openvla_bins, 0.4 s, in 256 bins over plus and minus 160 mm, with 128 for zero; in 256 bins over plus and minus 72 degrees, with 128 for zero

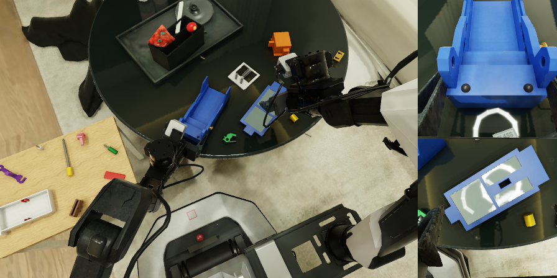R 192 -110 674, -21 -22 95, 93 -35 12, 101. L -50 -26 757, 44 -67 60, 89 44 -16, 84. Camera 742, 0 -34 -94

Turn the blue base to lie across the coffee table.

128 128 128 128 128 128 254 122 127 126 129 132 137 178
